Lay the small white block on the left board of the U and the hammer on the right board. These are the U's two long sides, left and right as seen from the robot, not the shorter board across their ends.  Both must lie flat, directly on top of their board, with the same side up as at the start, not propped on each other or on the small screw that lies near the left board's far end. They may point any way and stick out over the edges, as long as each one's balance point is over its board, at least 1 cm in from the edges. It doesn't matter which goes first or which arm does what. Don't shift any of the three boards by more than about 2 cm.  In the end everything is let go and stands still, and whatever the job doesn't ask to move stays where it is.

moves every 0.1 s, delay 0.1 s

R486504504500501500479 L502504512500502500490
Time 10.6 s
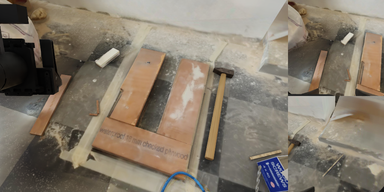C556 R636589319501569573600499500074 L444586320502565576600500498073

R473509509499503500479 L505509525500505500490
R470512509498504500493 L505513528499505500500
R471518511496507501508 L507522530497507500500
R471520513496510500500 L508523531497509500500
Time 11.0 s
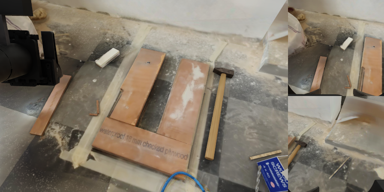C556 R627590321499568574600499502055 L445586327504562578600500495064

R468520514497510500500 L509521533497510500500
R467520514497511500500 L509522534497511500500
R468520514497512500500 L509522535498511499500
R468519515498512500500 L508522534498511499500
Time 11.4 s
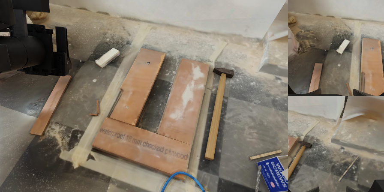C556 R614594325503569572600499497055 L448591339511562577599500486064

R468521515498512500500 L507524533498511499500
R468523515498512500500 L507526534498512500500
R468523514498512500500 L507527532498512500500
R468526513498511499500 L507530531498512500500
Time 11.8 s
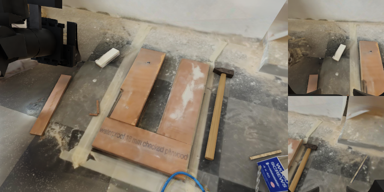C556 R602599330508570571599500490055 L450596350519561577597500476064

R468527513498511499500 L506531531498512499500
R470529511498511499500 L506531530498511499500
R470532510497511499500 L506534529498511499500
R470534510497510499500 L506536528498512500500
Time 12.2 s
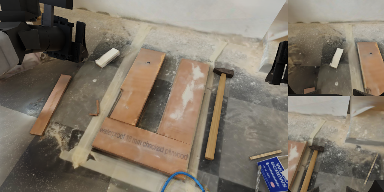C556 R590604334513571570598500482055 L452602361527561575594500465064

R471534510498510499500 L505536527497512500500
R472537509498510499500 L505539526497511500500
R473538509497509498500 L504539526498510499500
R474537508497508498500 L504539523498510499500
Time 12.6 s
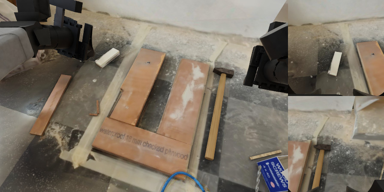C556 R580612338517571568597500475055 L454610370535560571590500455064

R483530505498507498500 L502532515497507499500
R486527503498506498500 L502529512498506500500
R488524503499505498500 L502525512498505500500
R487525504499504498500 L501526513498505499500
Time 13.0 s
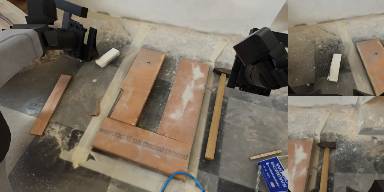C556 R573618340521572566595500470055 L456616376540560569586501449064

R489527501497503497500 L501528510497504499500
R491526500497503497500 L501529506496504499500
R494523500497503497500 L500526505496503500500
R495522499498503497500 L499523505497503500500
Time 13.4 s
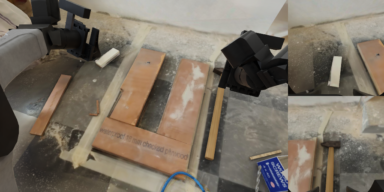C556 R569621342522572566595501468055 L456619380543559568584501446064

R494522499498502497500 L499523504497502499500
R494523499497502497500 L499525504496502499500
R495523498497502497500 L499526503496502499500
R498521498497502497500 L498525502496501499500
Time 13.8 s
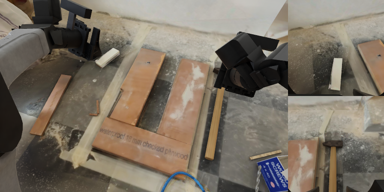C556 R567623342522572566594501467055 L457620382544559568583501445064

R499519497497501497500 L498522499496501500500
R500517497497501496500 L498520500496501500500
R500518496497501496500 L498519500496501500500
R501518496497501496500 L497520499496500499500
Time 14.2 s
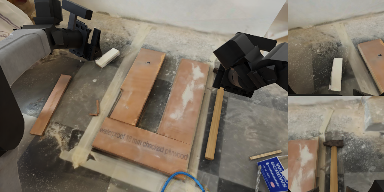C556 R566623343523572566594502466055 L457621382545559568583502444064

R501519496497501496500 L498520496495500499500
R501516496497500497500 L498515496496500499500
R501510498 L499508497
R501503499 L500504497
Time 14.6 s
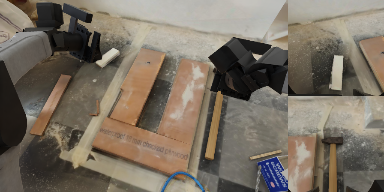C556 R566627342525573564594498466055 L456625382545560566583499444064

R501501499 L501502498
L500502499
L500502499
L500502499
L500502499
L500502499
L500502499
L500502499
L500502499
L500502499
R501511501 L508508510
R501520503 L516513522
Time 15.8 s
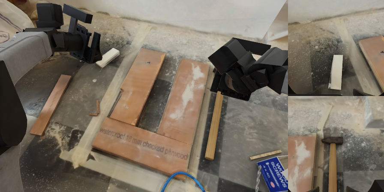C556 R566628342525573564594498465055 L456626382546561565583499444064

R502527504 L521515531
R503524503 L520505526
R505523501 L520500522504500501500
R504518502 L517497520505500501500
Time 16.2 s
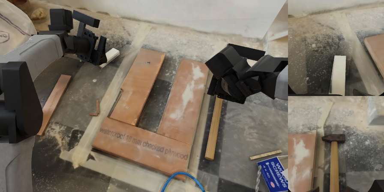C556 R565633343524573564594499465055 L460636388546563562582496443064

R503517501 L513499520504499500500
R503516501 L511502518503499500500
R504515500 L511501515503499500500
R504514500 L510499512503499500500
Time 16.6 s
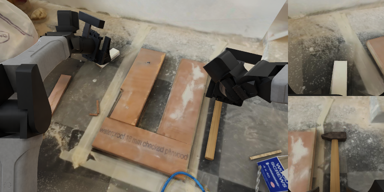C556 R565637343524573564594499465055 L462639392546563563582497443064

R504513501 L510496510504499500500
R504512501 L510495510504499500500
R504512501 L509496509504499500500
R504513500 L509499508503499500500
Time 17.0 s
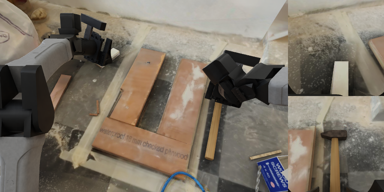C556 R565639343524572565594500465055 L462642393546562563582497443064

R504512501 L509500507
R504510500 L509499506
R504508501 L508497506
R504507501 L509496506
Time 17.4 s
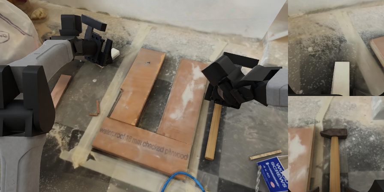C556 R565640343524573564594499465055 L463643394546562564582498443064

R504507501 L509496506
R504507501 L509496506
R504506500 L508496506
R503504501 L508496505
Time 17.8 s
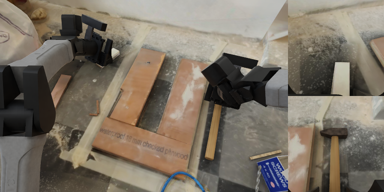C556 R565641343524573564594498466055 L463643394546562564582498443064

R502501501 L506496503
L503497502
L500497502
L498497502
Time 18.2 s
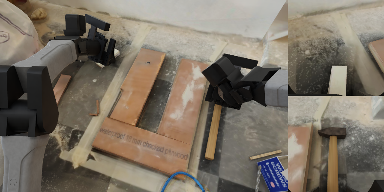C556 R567642343525573564594497466055 L465643395546561564582498443064

L497497501
L497497501
L498497501
L498497501
L498497501
L498497500
L498498500
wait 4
R500499500501500500460 L500499500500500501460
R500499500501500500460 L500499500500500501460
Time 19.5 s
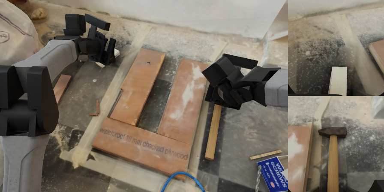C556 R566642343525573564594498466047 L465642395546561565582499443056

R500500500500500500460 L500498500500500500460
R501500499500500499480 L500499499500500500469
R501500499500500499480 L500499500500500500470
R501500499500500499480 L500499499500500500470
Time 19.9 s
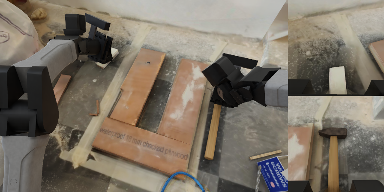C556 R566642344524573564594498466020 L465642395545561565582499443030

hold
R501495499 L500494499
R501490499 L500489499
R501479499 L500478500
R499469501 L500468501
R491452506 L504452499503500500490
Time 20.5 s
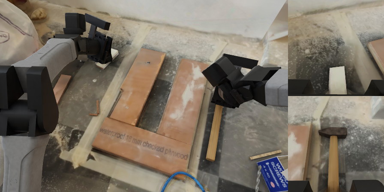C556 R568642342527574562594494466020 L465642394545563563582497444030

R481436512505500504490 L508438498505500500490
R477441519509500507490 L507443499506500500490
R480458519510501508490 L507449505509500500490
R488478510507501505490 L507460506508500499490
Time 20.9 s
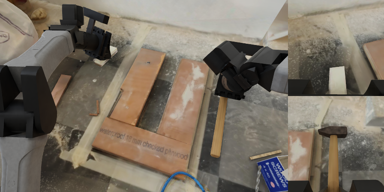C556 R566631343527575560594493466020 L465635392544565561583496444030

R491483507505501503490 L506471504506500499490
R491483507505501504490 L506476503505500499490
R490483508506500504490 L506476503504500499490
R491484507506500504490 L505477502504500499490
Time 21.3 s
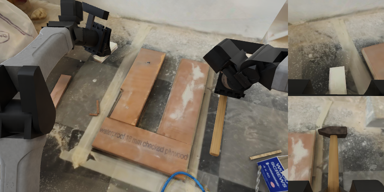C556 R566630343527575560594494466020 L466631393544564563583498444030

R493486505504500503490 L504481502504500499490
R497488504503501501490 L502487502
R500490503 L500497500
R502496501 L499506499
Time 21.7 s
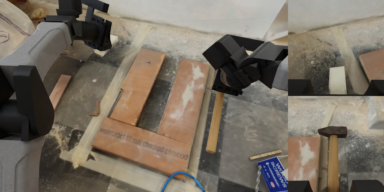C556 R563627345525574563594498466020 L467624394545560566583500444030

R503499500 L499509499
R502500499 L499509499
R502500499 L499508499
L499508499
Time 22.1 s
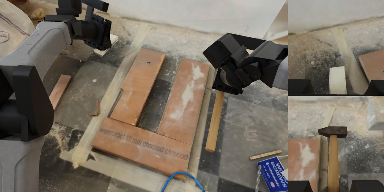C556 R564626345525573564594498465020 L467624394545560566583500444030

L499508499
L499508499
L500508499
L499508499
R491499502500496500490 L510507488
R481497505500492500490 L520506477
R478496507500490500490 L523503472497501501490
R473501507499488500490 L530488471
R473510506497486499490 L530476473504500500490
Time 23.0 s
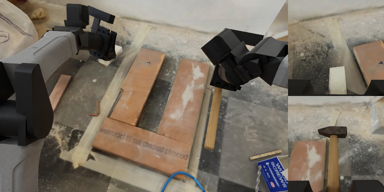C556 R560622347522571567595499470020 L472632387545564563582498443030

R472516506496485498490 L530474470504499499490
R479517503496488498490 L519478479503498499490
R478516504497487499490 L519487478
R476514505498486500490 L520494474
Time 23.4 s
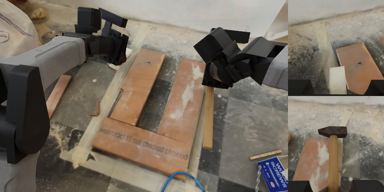C556 R554624348516572567598498480020 L482627379547561564581499442030

R472514508498485500490 L525496468
R479514504498488499490 L521492476
R482520502498488499490 L521493478
R484524501497488499490 L517495479
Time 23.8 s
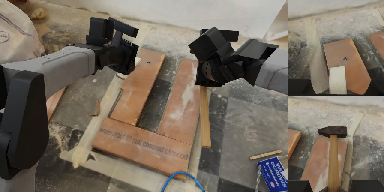C556 R548625350508572569599499490020 L490630370546562563581498442030

R487529500496488498490 L516499477
R492534496495489496490 L515499480
R495537495494491496490 L510501486
R498537494494492496490 L504502492
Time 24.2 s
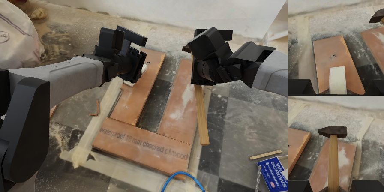C556 R544626352501570571600501497020 L495632364546562564581499442030

R498535494495493497490 L501502494
R499532494495494497490 L501502495
R500528494495495497490 L502502494
R499524496496496498490 L503502495
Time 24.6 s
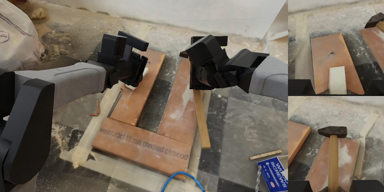C556 R544631352500571570600500501020 L496635363545561565582499443030

R499525497496497498490 L502504495
R499526496496497498490 L502506495
R499527496496497498490 L501508495
R500527495495497498490 L501507494
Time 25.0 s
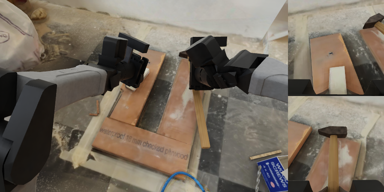C556 R543631352499571571600500501020 L496636363546560566582500443030

R500527494495497497490 L501506495
R500526495495497497490 L501505495
R500525495495497497490 L501505495
R500524495495497498490 L501505495
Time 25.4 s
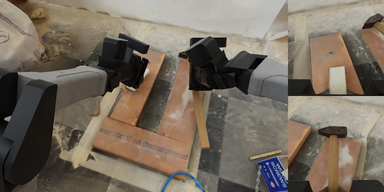C556 R543632352499571571600500502020 L496636363546560566582500443030

R500523495496497498490 L501505495
R500519496496497498490 L501504496
R501514497497498498490 L500501498
R500506498
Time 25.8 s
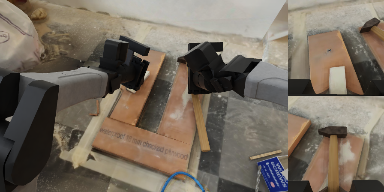C556 R543637351499573568600499504020 L497637361545561565582499443030

hold
hold
hold
R501500500500500500524 L500499501500500500524
R501500500500500500524 L500499501500500500524
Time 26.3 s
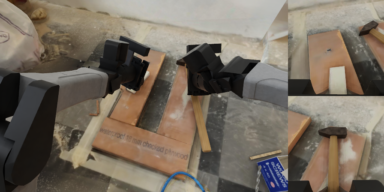C556 R543638351498574568600498505020 L497638361545561565582499443030

R501500500500500500523 L500499501500500500523
hold
hold
hold
